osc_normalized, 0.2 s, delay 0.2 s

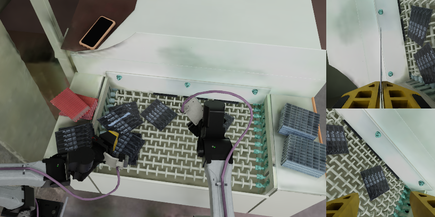R 339 -260 399, 79 13 -60, 53 -63 56, 54. L 247 26 329, 88 -40 -26, -22 13 -97, 2. Camera -147 -201 1213, 51 8 -86, 15 -99 0

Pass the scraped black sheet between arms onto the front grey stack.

[-0.074, 0.178, -0.028, -0.168, -0.240, 0.194, -0.14, 0.046, -0.034, -0.006, -0.021, -0.034, -0.227, 1.00]
